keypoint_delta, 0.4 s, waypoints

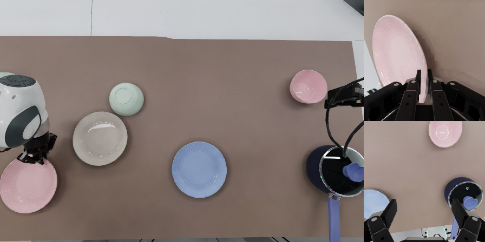R 384 427 105, 4 100 2, 99 -3 -15, 88. L -485 726 -21, -28 76 -58, 34 65 69, 13. Camera 755, 2 99 17, 100 -2 0

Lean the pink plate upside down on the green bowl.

R500500500 L502501501495493490504510508
